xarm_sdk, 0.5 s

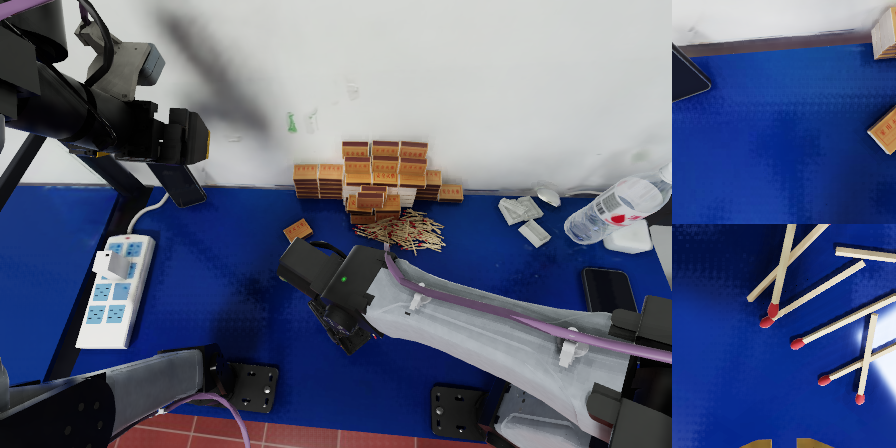R 114 31 52, -3 15 -99, -73 -68 -9, 3. L 277 270 303, 47 -2 -88, -3 -100 0, 93. Camera 19 -5 628, 44 9 -89, 11 -99 -5
right.set_servo_cartesian([113.6, 31.1, 51.9, -175.0, 7.4, -46.6])
right.set_gripper_position(26)
left.set_servo_cartesian([277.5, 269.8, 302.8, 179.7, -27.9, -1.3])
left.set_gripper_position(849)

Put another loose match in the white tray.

right.set_servo_cartesian([100.9, 19.9, 43.9, -175.7, 2.2, -47.2])
right.set_gripper_position(18)
left.set_servo_cartesian([277.4, 269.7, 302.9, 179.7, -27.9, -1.3])
left.set_gripper_position(850)
